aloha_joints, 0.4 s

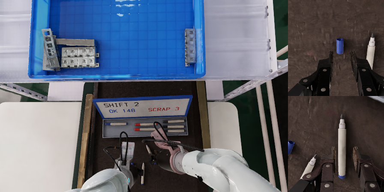R joints 84 -80 -92 48 -87 -50 95, 380 19 55, -1 37 -93, 46 -82 -33, 23. L joints -84 74 88 -81 120 80 -158, 321 108 68, 0 -1 -100, -1 -100 1, 24. Camera 452 25 871, 22 6 -97, 5 -100 -5
[-1.466, 1.285, 1.531, -1.420, 2.086, 1.391, -2.756, 0.24, 1.460, -1.396, -1.606, 0.838, -1.526, -0.875, 1.664, 0.24]

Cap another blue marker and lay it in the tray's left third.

[-1.439, 1.287, 1.538, -1.375, 2.102, 1.356, -2.735, 0.25, 1.439, -1.426, -1.598, 0.781, -1.516, -0.864, 1.630, 0.24]
